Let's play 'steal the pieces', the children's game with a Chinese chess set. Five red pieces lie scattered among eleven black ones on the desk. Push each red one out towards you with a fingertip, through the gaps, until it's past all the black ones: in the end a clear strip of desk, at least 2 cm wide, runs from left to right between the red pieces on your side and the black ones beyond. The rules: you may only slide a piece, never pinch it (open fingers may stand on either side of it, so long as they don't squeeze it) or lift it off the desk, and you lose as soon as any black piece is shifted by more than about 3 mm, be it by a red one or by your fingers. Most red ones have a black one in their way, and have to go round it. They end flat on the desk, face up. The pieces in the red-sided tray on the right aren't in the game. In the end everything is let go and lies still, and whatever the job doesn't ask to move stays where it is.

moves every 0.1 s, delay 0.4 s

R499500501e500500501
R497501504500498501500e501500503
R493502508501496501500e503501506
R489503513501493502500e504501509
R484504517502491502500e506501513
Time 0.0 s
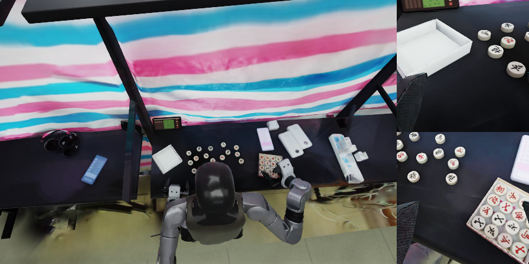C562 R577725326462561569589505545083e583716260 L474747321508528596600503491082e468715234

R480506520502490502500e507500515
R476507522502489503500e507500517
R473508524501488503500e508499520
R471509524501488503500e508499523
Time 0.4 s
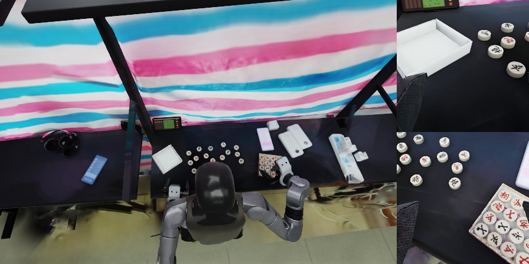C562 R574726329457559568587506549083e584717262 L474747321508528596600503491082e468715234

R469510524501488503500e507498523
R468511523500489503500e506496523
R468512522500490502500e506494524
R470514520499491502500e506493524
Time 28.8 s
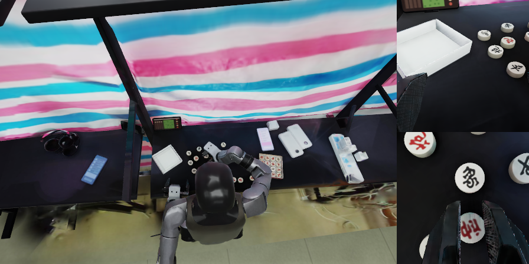C562 R512763352461586532563500577015e565718317 L474747321508528596600503491082e468715234

R507498499500506500500
R510497498500512501500
R512496498501515501500
R513495497501518501500
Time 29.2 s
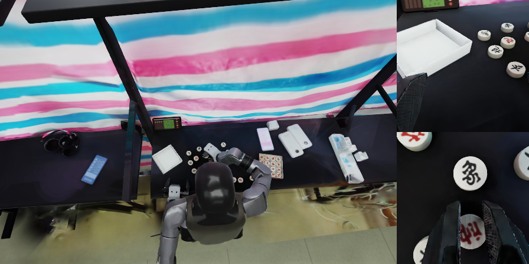C562 R512766352462587532564500577015e565719316 L474747321508528596600503491082e468715234

R513496495500520500500
R511496491500520500500
R509496489500520501500e501512484
R507496487501517501500e501511484
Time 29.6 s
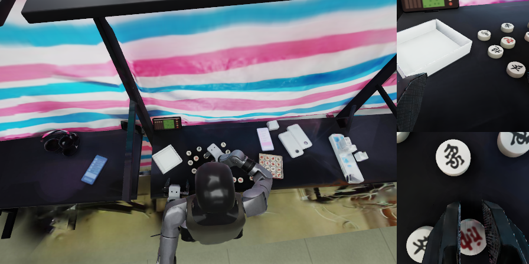C562 R517767351467587538575500566015e567722312 L474747321508528596600503491082e468715234

R504496486501515501500
R501496485501511501500
R500496485500509501500
R500496485501506501500
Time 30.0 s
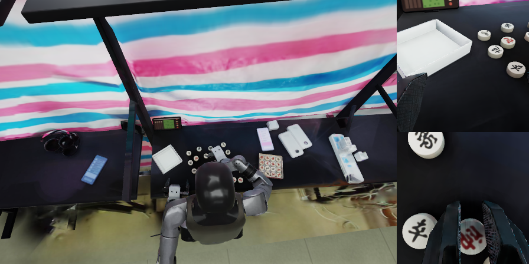C562 R522767348478587544590500545015e567727306 L474747321508528596600503491082e468715234

R499496484501503501500
R499496484
R498496483501498501500
R498497482501496501500
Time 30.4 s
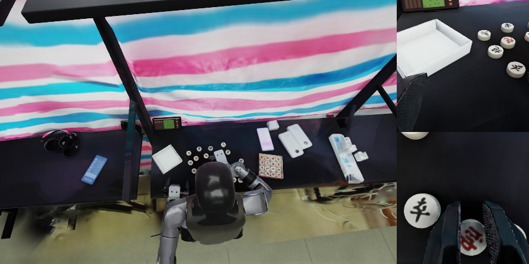C562 R524767343486587547595499530015e567730300 L474747321508528596600503491082e468715234

R498498482501494500500
R498498482501494500500
R498498482500493500500
R498498481500493501500
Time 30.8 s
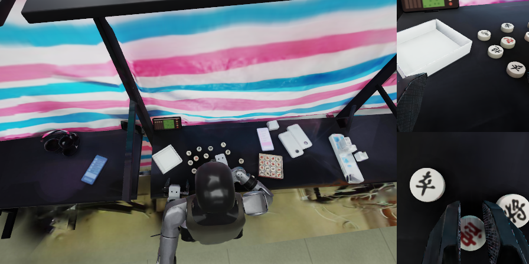C562 R524766338486587548596500528015e568732295 L474747321508528596600503491082e468715234

R497498481500493501500
R497499481500493501500
R497499482500494500500
R497492488500495500500
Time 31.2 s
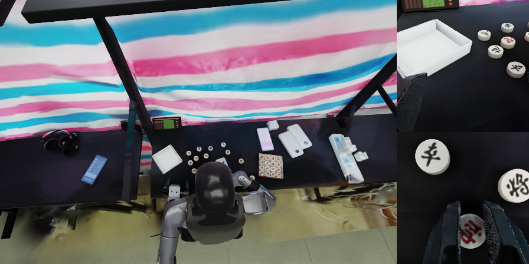C562 R525766332484587547595499532015e570732292 L474747321508528596600503491082e468715234

R496485494500496500500
R486478504505494503500
R476475512509491505500
R470474517512489507500
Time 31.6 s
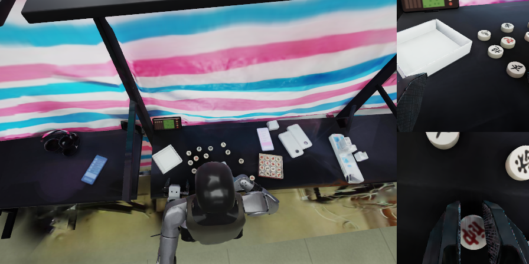C562 R526766328482586547593499537015e572731289 L474747321508528596600502491082e468715234

R470475517512488507500
R471477517512489507500e493495521
R471477519513489507500e493494521
R471477519512490507500
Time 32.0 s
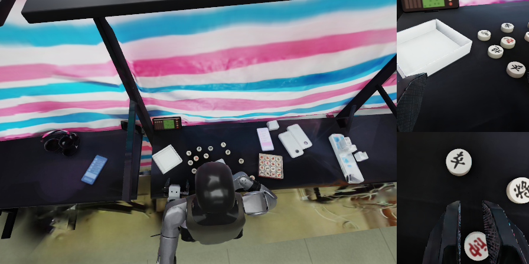C562 R519756333474580554590500544015e570731295 L474747321508528596600502491082e468715234

R471477520512490508500
R481485512508493505500
R492495505504497502500
R497499499
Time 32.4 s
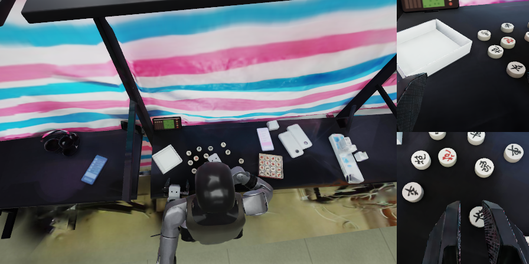C562 R510748340461569561584500554015e567729302 L474747321508528596600502491082e468715234

R498500498
R498500498
R498500498
R498500498
